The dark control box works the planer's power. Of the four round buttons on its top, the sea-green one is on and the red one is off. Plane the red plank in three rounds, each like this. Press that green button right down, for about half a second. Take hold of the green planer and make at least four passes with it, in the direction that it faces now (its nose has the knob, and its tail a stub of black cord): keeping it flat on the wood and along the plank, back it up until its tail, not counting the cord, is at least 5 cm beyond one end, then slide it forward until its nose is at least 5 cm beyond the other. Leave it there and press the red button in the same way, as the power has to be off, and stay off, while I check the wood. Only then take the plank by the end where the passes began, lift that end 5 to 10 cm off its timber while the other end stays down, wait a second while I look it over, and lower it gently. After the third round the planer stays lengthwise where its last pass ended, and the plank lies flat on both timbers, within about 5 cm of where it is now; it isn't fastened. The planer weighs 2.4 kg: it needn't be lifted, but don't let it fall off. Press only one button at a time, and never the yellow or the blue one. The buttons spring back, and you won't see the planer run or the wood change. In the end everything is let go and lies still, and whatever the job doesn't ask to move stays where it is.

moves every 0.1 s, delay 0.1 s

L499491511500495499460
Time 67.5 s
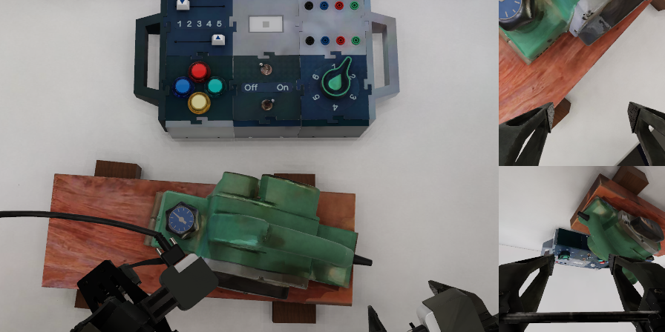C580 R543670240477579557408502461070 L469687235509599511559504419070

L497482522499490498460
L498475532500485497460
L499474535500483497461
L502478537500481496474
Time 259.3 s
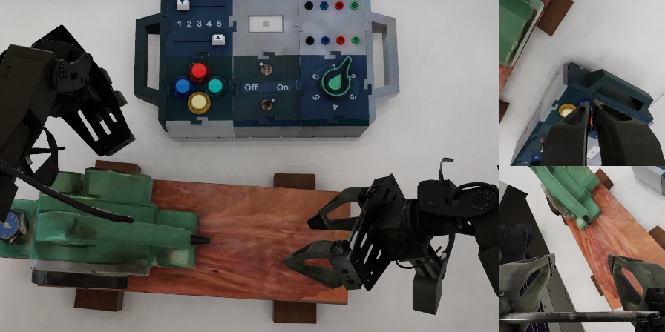C580 R517673255423564491547564561069 L459679302510598516447492584000

R538509499487513508500 L536495525506489496500
R537511499486513508500 L535499525506490497500
R537512499487514508500 L535502525506490497500
R536515498486514508500 L531508523505491497500
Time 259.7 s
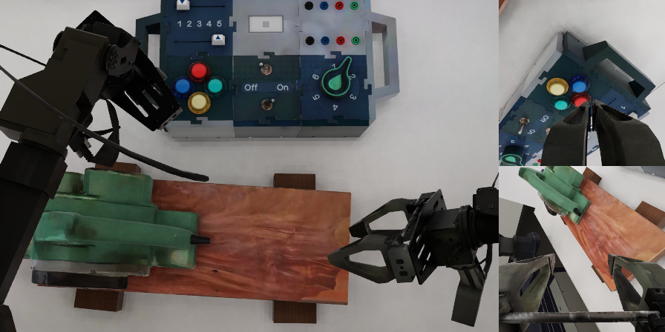C580 R530677254418556494548576544069 L470684310510597521435491575000

R534517499486513508500 L528511522505493497500
R530523499486513508500 L525512522505494497500
R526527499486513508500 L523514522505494497500
R518532499487513508500 L517504515504496498500
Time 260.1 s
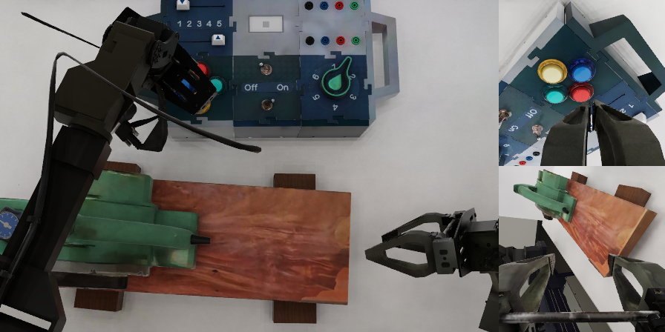C580 R541685254413549497547585523069 L478694317510597524428491569000

R511535499489512507500 L511491508504498498500
R504534500491510505500 L506484504504499499500
R501530501492508504500 L505483504504500499500
R500524501494506504500 L506482503503500498500
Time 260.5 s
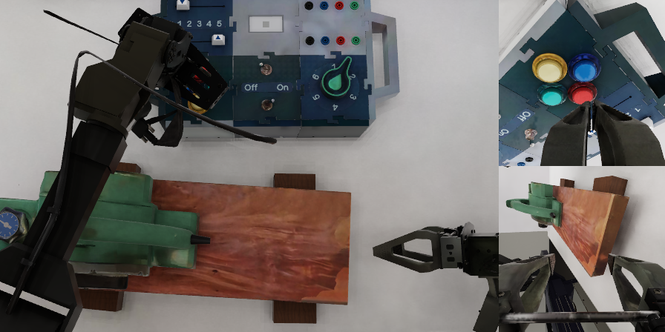C580 R543697254410543501543590509069 L479696319510596525427490568000

R501515500496505503500 L506483503503500498500
R501512500496505502500 L506482503504500498500
R501511501496505502500 L505484503503500499500
R501511500496504502500 L505483503503500499500
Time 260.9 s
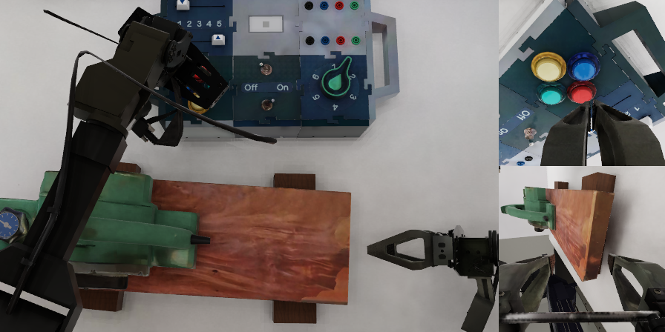C580 R542703254409542503542591504069 L479696319510596525427490568000

R501509500497504502500 L505483502503500499500
R501507500498503501500 L505483502503500498500
R501506500498503501500 L506482503503500498500
R501505500498503501500 L505483502503500499500
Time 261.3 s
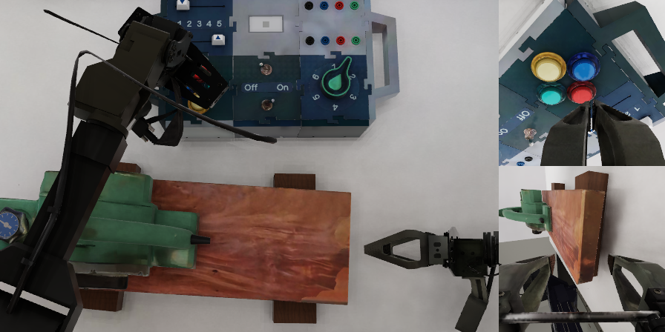C580 R542706254409541504541591502069 L479696319510596525427490568000

R501506500497503502500 L505483503503500499500
R501505500498503502500 L505483502503500499500
R502503501498503501500 L506482502503500498500
R502501501499503501500 L505483503503500499500
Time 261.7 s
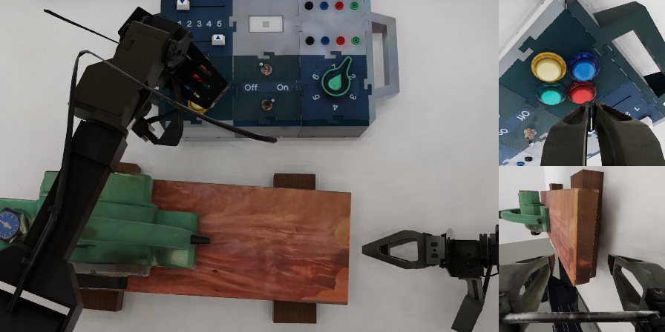C580 R542708254408540504540592500069 L479696319510596525427490568000

R502499501 L505483503503500498500
R502499501 L506482503504500498500
R502499500 L505483503504500498500
R502499500 L505484502503500499500
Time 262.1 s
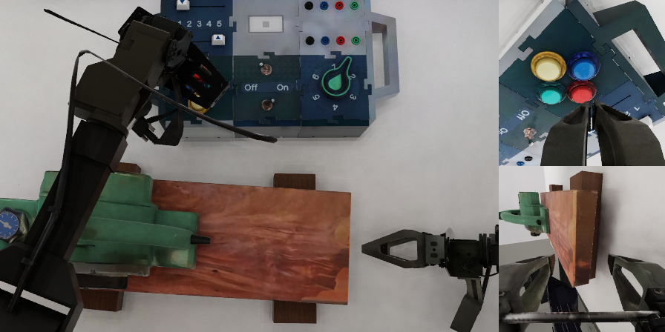C580 R542708254408540505540592501069 L479696319510596525427490568000

R502499500 L505482501503500499500
R502499500 L505482502503500499500
R502499500 L505483502503500499500
R502499500 L505482501503500499500
R502499500 L505482502503500498500
R502499500 L506483502503500498500
R502499500 L505482502503500498500
R502499500 L505482501503500499500
R502499500 L505482502503500499500
R502499500 L508493500503500499500
R502499499 L511505497503500498500
R502499500 L510512498503500498500
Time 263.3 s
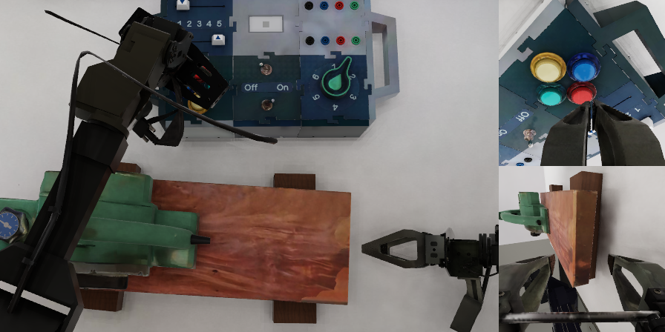C580 R542708254408540505540592501069 L480699319510596525427490568000

R502499500 L508513499
R502499500 L506512498500500500500
R502499500 L503512497
R502499499 L503511496498500501500
